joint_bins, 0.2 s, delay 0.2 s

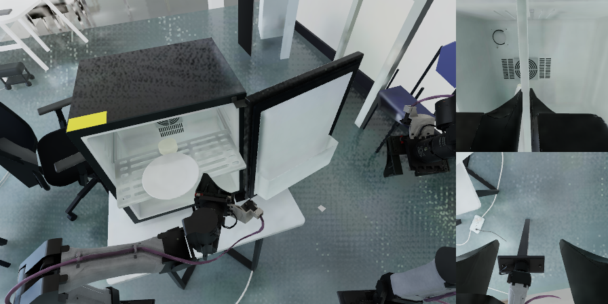R joints -12 86 110 -87 -6 -11, 277 -449 300, 47 1 -88, 0 -100 -1, 87. L joints -71 86 57 27 -60 89, 278 103 305, 98 -19 -2, -1 1 -100, 8. Camera -112 43 861, 66 0 -75, -3 -100 -3

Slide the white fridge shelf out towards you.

128 128 128 128 128 128 255 127 128 128 128 128 128 0
